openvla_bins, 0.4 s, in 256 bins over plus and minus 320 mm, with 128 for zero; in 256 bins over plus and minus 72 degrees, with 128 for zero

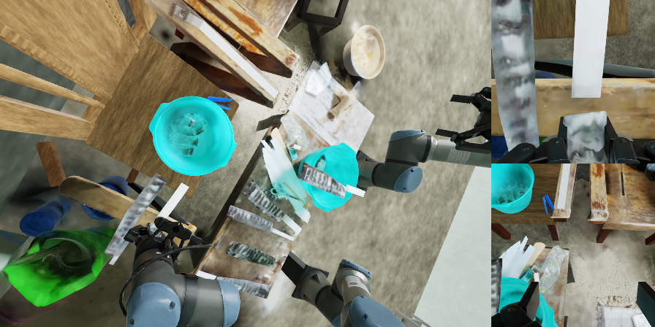R 484 -120 509, -74 -33 59, 44 -90 5, 88. L -263 190 591, -40 -13 91, 75 53 41, 32. Camera 722, 40 13 -91

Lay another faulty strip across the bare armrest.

128 128 128 128 128 128 255 128 128 129 128 128 128 130
